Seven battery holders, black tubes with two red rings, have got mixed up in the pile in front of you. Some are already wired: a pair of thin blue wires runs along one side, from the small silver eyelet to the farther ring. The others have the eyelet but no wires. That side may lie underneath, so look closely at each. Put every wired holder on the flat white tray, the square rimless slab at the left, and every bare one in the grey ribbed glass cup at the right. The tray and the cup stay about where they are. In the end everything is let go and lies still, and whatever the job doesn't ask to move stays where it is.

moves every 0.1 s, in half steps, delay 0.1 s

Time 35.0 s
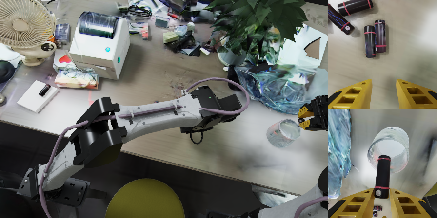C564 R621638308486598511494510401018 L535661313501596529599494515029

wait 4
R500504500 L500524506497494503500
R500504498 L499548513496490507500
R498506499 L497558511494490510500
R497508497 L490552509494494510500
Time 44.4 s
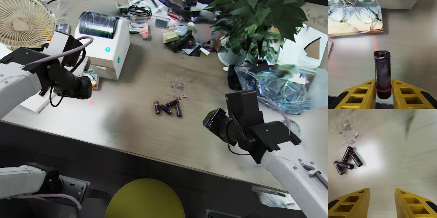C564 R552646308489588546582534454030 L444644334501594533599502490017

R466494505513486486500 L451490500507524502490
R459498508514484484500 L445490502506524500490
R445504510516480481500 L427490506507524502490
R464504505511486485500 L453490504507522502490
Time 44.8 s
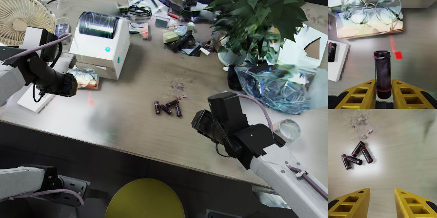C564 R542646310489584552589532468030 L430644336500595533599505486017

R468502506511488485500 L457488509507524502490
R462500512513484484500 L449486517508524500504
R446500514516480481500 L430484524509522502490
R464496511513486484500 L456482522509522502493
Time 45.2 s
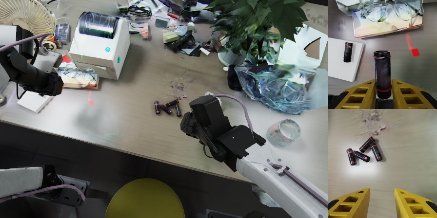C564 R535648311489583555593527477030 L421644336501595532598506481017

R462490514514486484500 L457480525509524502494
R454486522517484485500 L450480529511524501493
R440486526518480483500 L431482530509522502490
R455478526517486487500 L456484522509522502490
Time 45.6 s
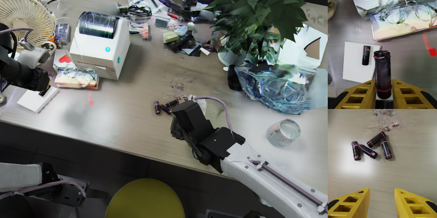C564 R526652311491582557598518490030 L408643340501594533597507476017

R454474530520486489500 L456486523509522502490
R449476536522484488500 L451490527509522502490
R441482536521482486500 L440492530509522504490
R454482528517486487500 L456494523509520502490
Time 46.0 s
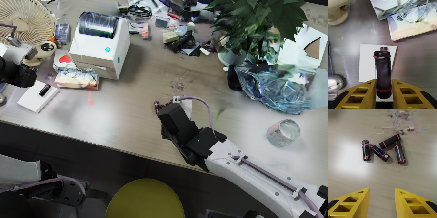C564 R519655313492579561599510500030 L397644344502594534595508471017

R464484530516490490500 L471500522509520502490
R471486532515492494500 L479504522511516501490
R472488534514494497500 L481508521511514501490
R474490529512494497500 L486508518509512502490
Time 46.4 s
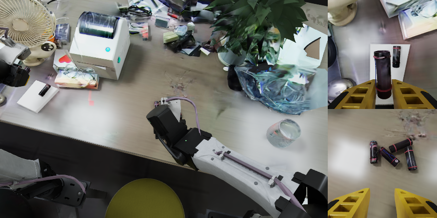C564 R515657315493577564600504507030 L391646346503594533594509467017

R475486525512494499500 L491506515508512500490
R477480524510496499500 L493504514506510500490
R479482522510496499500 L495502512506508500490
R479482522510496499500 L493502512508508500490
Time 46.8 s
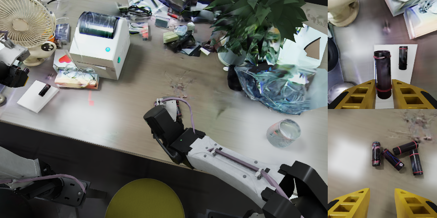C564 R513661317493575565599500511030 L388650347503594534593510464017

R477482522511496501500 L491500513509508502490
R478480520509498502500 L494500510508508500490
R482478519507498502500 L500498508506508499490
R484474517507500504500 L504494507506506499490
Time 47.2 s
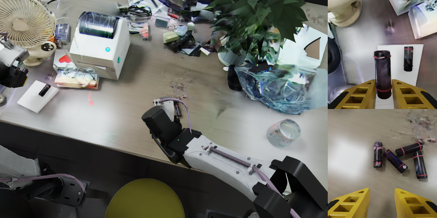C564 R512663318493575566599498513030 L386651348503594534592511463017

R484468519507500504500 L504492507506506499490
R484468519508500506500 L504490507508506500490
R484468519508500506500 L506490507508506500490
R488476511507500504500 L505490505506504500490
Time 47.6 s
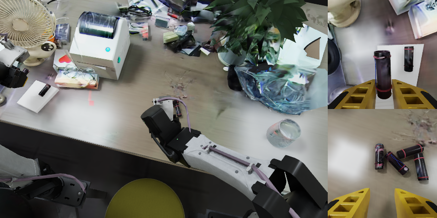C564 R511662319493574566599498513030 L386652348503594534592511462017

R494484508 L504492501
R497490503 L504492499
R497492503 L502494500
R497492503 L502494500
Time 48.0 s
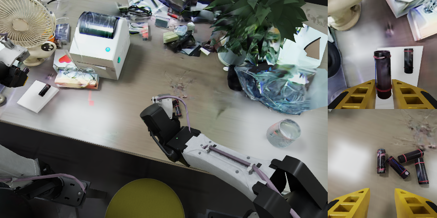C564 R510660320492573568599499513030 L386651349504593536591511461017

R498494500 L501494498
R498496500 L501496498
L501498498
L501502498
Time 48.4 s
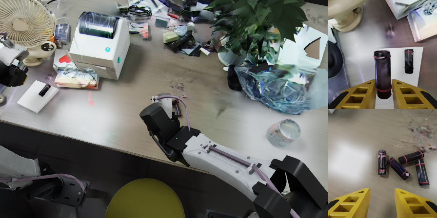C564 R510660321492572569599499513030 L386650350504593537591512461017

L501504498
L501502498
hold
hold
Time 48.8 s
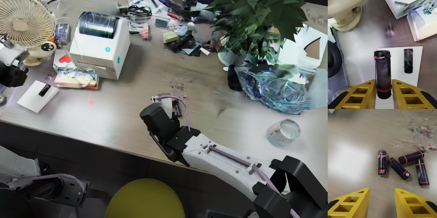C564 R510660321492572569599499513030 L386650349504593537591512461017

hold
R497508513509502502505 L500508500498500499490
R492518527517504504505 L502516500
R497540530521506501500 L502528501493500498490
R508576523517508494500 L502536500491500496490
R518592512511506487500 L502546501488500495490
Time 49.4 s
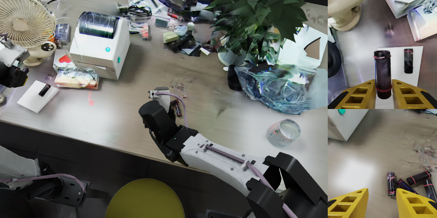C564 R504655328486558580599508511034 L386651349504593537591512461017

R518586508507506488500 L500560502484500494490
R520574499500504485500 L502570501482500492490
R522566490494502485500 L502570501482500494490
R523560484490502486500 L502554501486500495490
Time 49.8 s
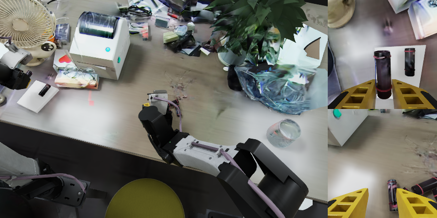C564 R504660332488550586599507509034 L386656349506594533592508461017

R520560482488502486500 L502548500487500497490
R520562482488500486500 L502548500489500497490
R518562483489500488500 L502546500489500497490
R518560483489500488500 L503546497487500497490
